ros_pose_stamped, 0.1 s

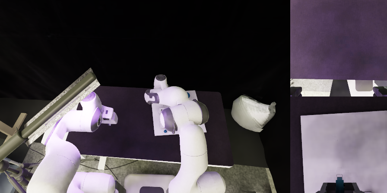R 656 -109 52, 2 0 -100, 2 -100 0, 8. L 328 243 305, 0 1 -100, -5 -100 -1, 78. Camera -102 -42 1215, 56 3 -83, 2 -100 -3
right_pose: {position: {x: 0.6560, y: -0.1088, z: 0.0524}, orientation: {x: -1.000, y: -0.011, z: -0.008, w: 0.001}}
right_gripper: {position: 0.0081}
left_pose: {position: {x: 0.3279, y: 0.2434, z: 0.3045}, orientation: {x: -1.000, y: 0.024, z: -0.001, w: 0.006}}
left_gripper: {position: 0.0780}

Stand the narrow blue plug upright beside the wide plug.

right_pose: {position: {x: 0.6477, y: -0.1100, z: 0.0591}, orientation: {x: -1.000, y: -0.010, z: -0.001, w: -0.001}}
right_gripper: {position: 0.0000}
